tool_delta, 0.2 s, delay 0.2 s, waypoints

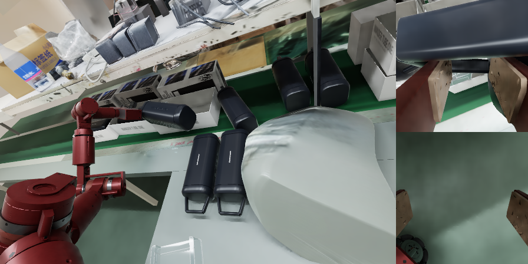R 415 859 -214, 23 93 28, 77 0 -64, 74. L -488 440 698, 37 73 58, 84 1 -54, 27. Base. Head 46 56. Camera 628, -31 66 69, 91 42 0

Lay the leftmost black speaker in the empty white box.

R500501500500500500500 L532495531516506486541 B500500499 E499499
